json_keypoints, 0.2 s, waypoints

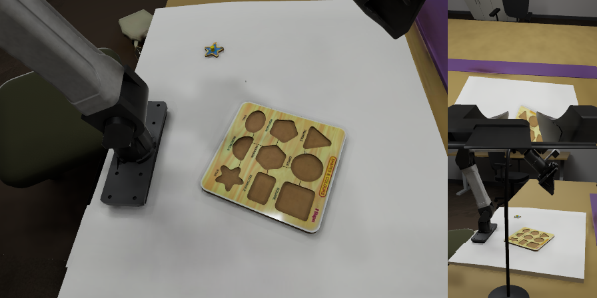R 321 37 233, 72 5 -69, 8 -100 0, 63. Camera 203 -231 409, -12 50 -86, 99 8 -9
{"arm": {"points": [233.9, 30.5, 315.8, 317.6, 78.2, 233.1, 323.9, -4.4, 233.4]}}

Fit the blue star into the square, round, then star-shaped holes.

{"arm": {"points": [210.3, 53.8, 304.5, 284.8, 98.7, 211.5, 288.9, 13.7, 212.7]}}
